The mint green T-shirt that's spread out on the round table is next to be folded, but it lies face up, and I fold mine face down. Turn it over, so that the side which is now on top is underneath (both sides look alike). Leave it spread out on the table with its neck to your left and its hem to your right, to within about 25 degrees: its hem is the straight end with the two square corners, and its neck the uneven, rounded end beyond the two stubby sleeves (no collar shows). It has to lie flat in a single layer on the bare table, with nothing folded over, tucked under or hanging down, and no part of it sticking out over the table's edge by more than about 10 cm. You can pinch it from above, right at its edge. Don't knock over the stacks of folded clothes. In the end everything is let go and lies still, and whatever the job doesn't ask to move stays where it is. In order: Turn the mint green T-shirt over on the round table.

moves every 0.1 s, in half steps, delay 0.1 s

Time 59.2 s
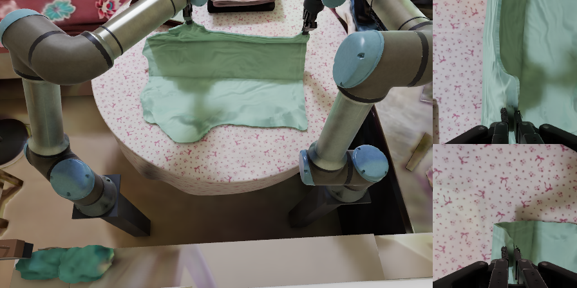C566 R586733476500600496504496400009 L474716472501600498504498400009

R515522510 L518516503502502501490
R515520510 L519516503
R518522512 L519518503
R520526513 L523522502502500501490
R520526513502500501491 L521522502
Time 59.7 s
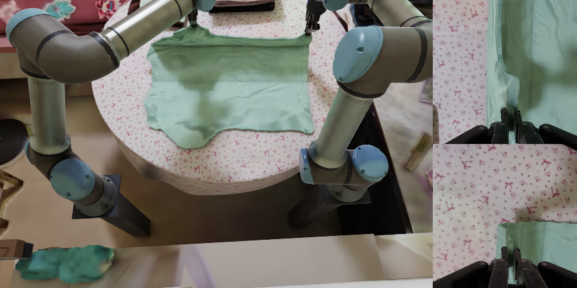C566 R590737479501600497504497400009 L478721473500600499503499400009

R515520510 L517518501
R515520510 L518518503502502499490
R515520510 L518518503
R515520510 L519518503
R513518509 L517518501
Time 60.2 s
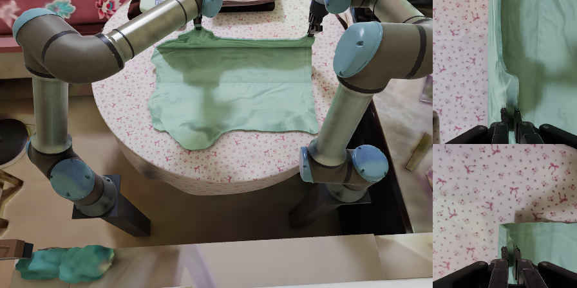C566 R594741481500600498504498400009 L482724474500600501503501400009

R513518509 L516514500502500501490
R510516507500502500491 L515512500
R508514506 L513510501
R507512504 L511510501
R508512506 L511510501
